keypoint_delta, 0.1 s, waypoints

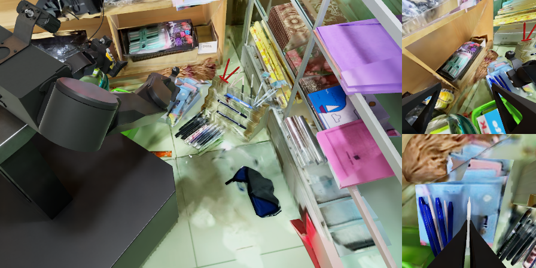R -130 1101 979, 13 92 37, 89 5 -44, 4. L -328 890 1013, 54 39 75, 69 30 -66, 99. Camera 1181, 0 81 58, 100 0 0

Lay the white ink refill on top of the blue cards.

R502504499497498501489499505
